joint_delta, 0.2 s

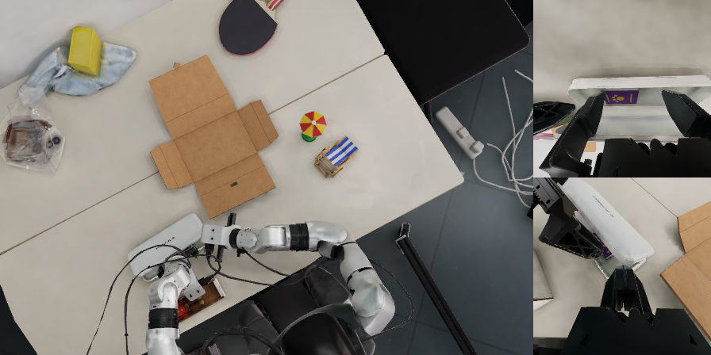R joints -66 -14 52 13 60 44 -15, 330 109 44, 47 62 -63, 79 -61 -1, 0. L joints -78 68 -76 10 48 -45 -39, 316 199 34, 30 2 -95, -5 100 0, 78. Camera 223 -8 1354, 12 -7 -99, -50 -87 0

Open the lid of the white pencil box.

R483521495514504508486500 L513493497505521513515499
